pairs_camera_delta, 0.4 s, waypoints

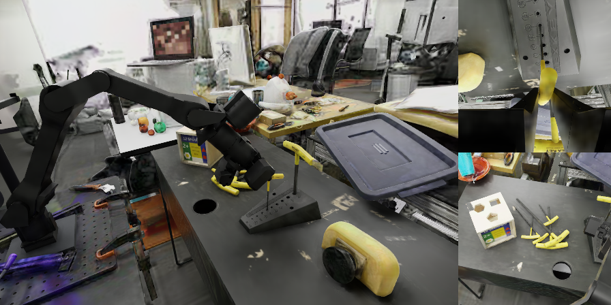R 95 59 625, 67 58 46, -25 -41 88, 10. Camera 464, -8 -90 -43

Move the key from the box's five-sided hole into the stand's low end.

position x=+1 y=+7 z=+4 rotation rx=-0.1 ry=+0.3 rz=+0.3 grip=-10
